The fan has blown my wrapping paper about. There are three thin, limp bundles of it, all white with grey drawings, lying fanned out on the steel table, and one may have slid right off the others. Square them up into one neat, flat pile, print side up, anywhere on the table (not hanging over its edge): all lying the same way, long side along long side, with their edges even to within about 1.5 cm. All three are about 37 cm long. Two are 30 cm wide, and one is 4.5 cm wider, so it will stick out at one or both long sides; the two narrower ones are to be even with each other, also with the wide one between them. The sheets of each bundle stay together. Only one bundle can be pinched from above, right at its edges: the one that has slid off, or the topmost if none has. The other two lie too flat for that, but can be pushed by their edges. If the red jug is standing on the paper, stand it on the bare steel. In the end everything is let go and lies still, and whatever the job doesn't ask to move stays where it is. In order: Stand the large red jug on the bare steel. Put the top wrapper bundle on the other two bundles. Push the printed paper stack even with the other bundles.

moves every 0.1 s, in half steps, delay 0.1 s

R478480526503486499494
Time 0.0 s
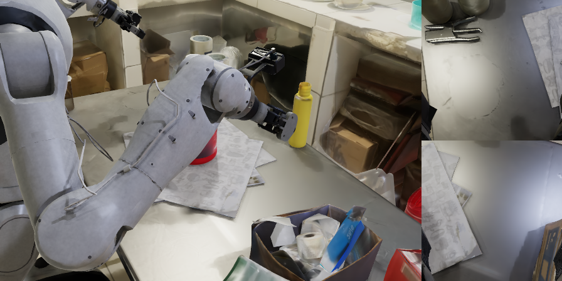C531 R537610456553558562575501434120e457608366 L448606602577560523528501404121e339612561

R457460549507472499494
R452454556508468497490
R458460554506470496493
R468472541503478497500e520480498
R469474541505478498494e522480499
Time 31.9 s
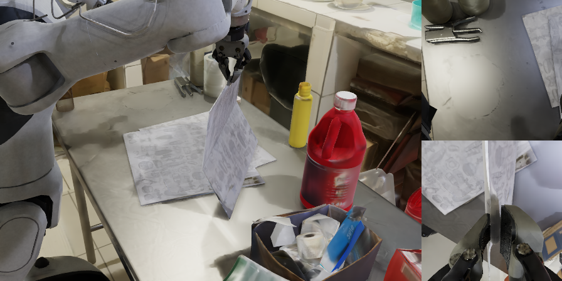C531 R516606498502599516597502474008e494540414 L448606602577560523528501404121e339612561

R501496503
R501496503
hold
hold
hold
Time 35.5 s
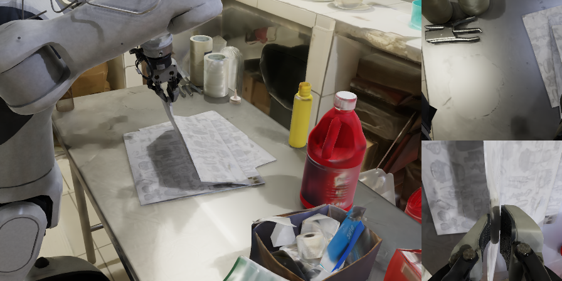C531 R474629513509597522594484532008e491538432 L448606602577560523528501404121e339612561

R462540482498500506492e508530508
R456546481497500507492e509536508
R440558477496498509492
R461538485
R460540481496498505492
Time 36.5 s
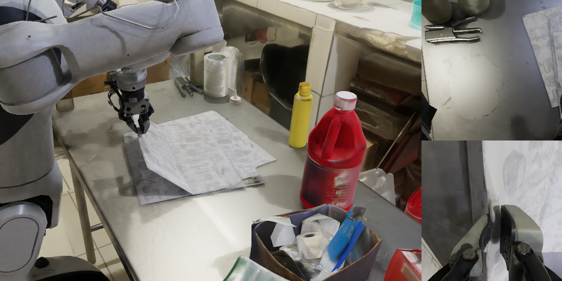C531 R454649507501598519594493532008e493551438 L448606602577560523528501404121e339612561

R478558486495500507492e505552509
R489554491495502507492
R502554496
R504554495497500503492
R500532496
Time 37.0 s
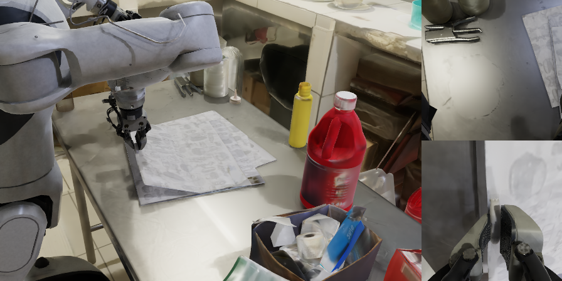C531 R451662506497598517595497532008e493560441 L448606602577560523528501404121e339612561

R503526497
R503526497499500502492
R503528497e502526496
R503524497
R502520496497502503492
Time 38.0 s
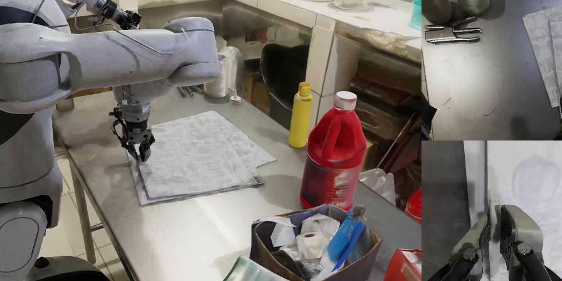C531 R453672506495599516595499532008e493567442 L448606602577560523528501404121e339612561

R500506496
R498504495
R498504495
R500504496
R500504496
R499502497
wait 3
R499500497499500502527
R500500500499500502527
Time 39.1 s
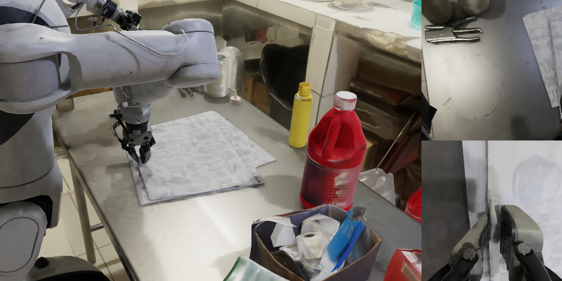C531 R453673506495599516595500532008e493568442 L448606602577560523528501404121e339612561

R500500500500500500522
R500500500500500500506
hold
hold
hold
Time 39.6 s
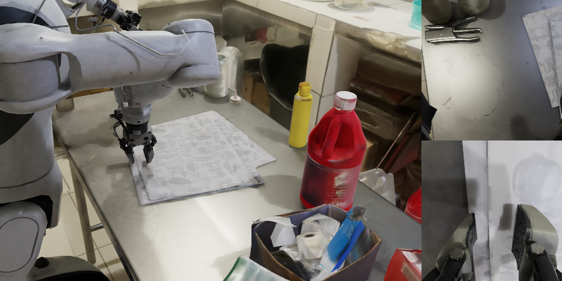C531 R453673506495599516595500532034e493568442 L448606602577560523528501404121e339612561

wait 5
R508476497501508503500 L501512472505510504493
R517454492500518504500 L502524444511518511493
R522446494502520505500 L504528434512520514495e467472512
R527464494502522505500 L504530434512522514492e465464520
R533482490500526504500 L503534432513522514493
R531492487500526504500 L503532436512520512495
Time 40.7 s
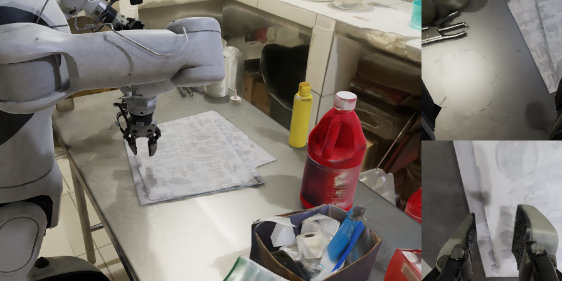C531 R457665504492598517598505517034e496565434 L449612589574565517513512402111e334607564

R535494484501526507500e511516453 L511530437512524512492
R540498482501530509500e510520446 L516534437513526514493e502462536
R533502484499524506500 L515524450511520511495e503460538
R532500485499524506505 L516524452512520512492
R538500483501528507505 L523528445514522513492
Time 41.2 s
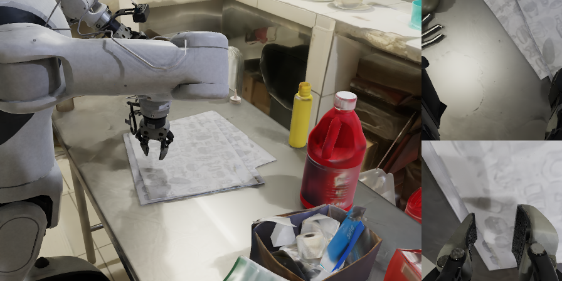C531 R465664500491598519599510495035e498567424 L452619575569571511493522403101e334602569

R537500485502524505500 L521524446512520512495
R533502484499524506500 L520522443511520511492e537490525
R535500484499526506500 L522524438511522511493e544492523
R539500486500526504500 L520526439512522512495
R536500487502524505500 L517524435512520512492
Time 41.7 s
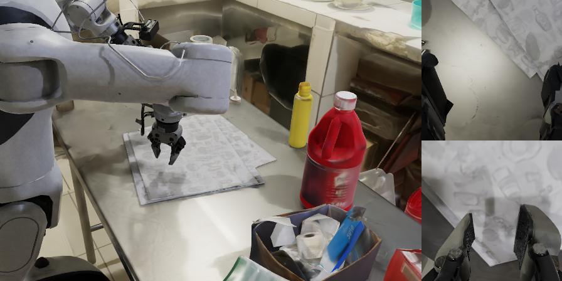C531 R473664496490597521595515474039e498569415 L457626561563577507473531409089e344600574

R534500486501524507500 L515524430511520511492
R538500483499526506500 L514524426511522511495e554500510
R525500491501516503500 L510514452507514505500e535484519
R525500491501516503500e497514477 L504512456508514506493
R529500488500522504500e495516472 L500520444511516509493
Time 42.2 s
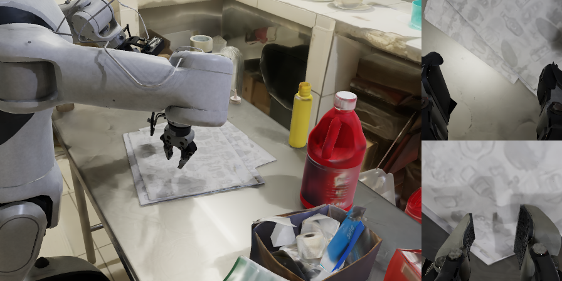C531 R481664493490597523588520457039e498570408 L460631547557582505457535417081e356602576

R536502483499526506500 L502524423511520511495
R523502488500516504500 L500514448506514507500e540486513
R524502489500516504506 L495514450506514507493e538474518
R529500488499522506506 L491518450511516509493
R539500486500526504500 L487524429511520511495
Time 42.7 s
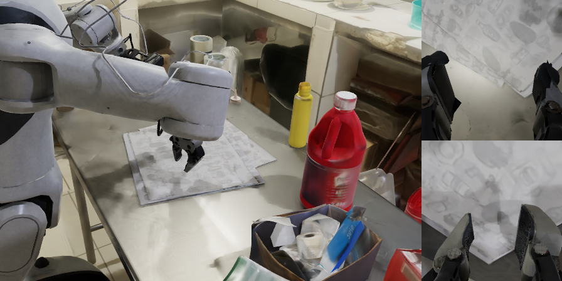C531 R487664489489596524579524443042e497573402 L459636533551586505444537426071e366601576

R525500491501516503500 L493516449507514505500
R524502489500516504500 L488516456508514506493
R530500487499522506500 L480522444511518511493e569446521
R539500484500526504500 L476524433512522512495e589434516
R525500491501516503500 L490512463511514505500
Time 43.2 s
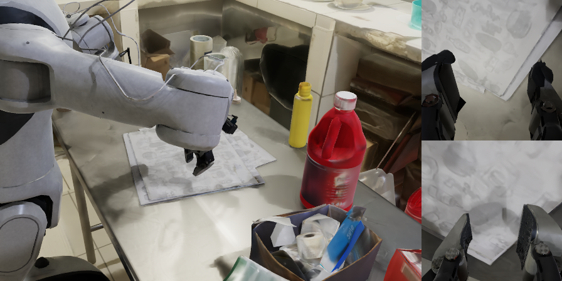C531 R494664486489596526566527430044e496574398 L455642518544590504431537438063e380596577

R524502489500518504500 L493520465510516507492
R530502487499526506500 L493532451512520512492e578468481
R532502485500526504500 L491532449512522512495e581464478
R527502488500524504505 L501536461514520508495
R527504488499526506505 L503550462512520512495
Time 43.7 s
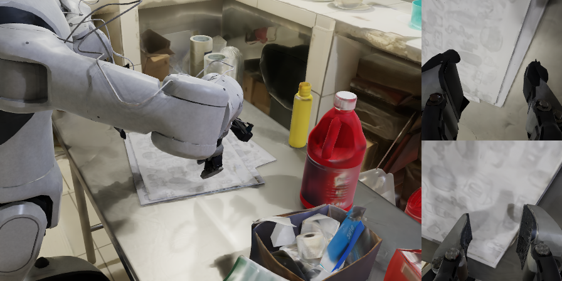C531 R500664484490595528552529420044e495575394 L453647507538592506420536452055e396588575

R526504489499524506500 L500550463511518511500e557488463
R524508489500518504500 L499548478509512508500e548478475
R522510490501514503500 L503540493509510504500
R517512490499512502500 L502536496505508504500
R514510493499510502500 L500528496503506503500e524478490
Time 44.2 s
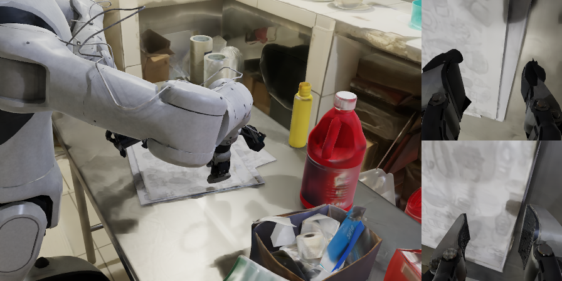C531 R506666481491595530536531412049e494577392 L453659500532594509412533466051e407587568

R513508495499508502500 L499524497503504503500e528468490
R511506494500506500500 L504516502504504502500
R509504495500504500500 L504514502504504502500
R508504497499504502500 L501514498e522476490
R508504497501504503500 L500514496e524470489
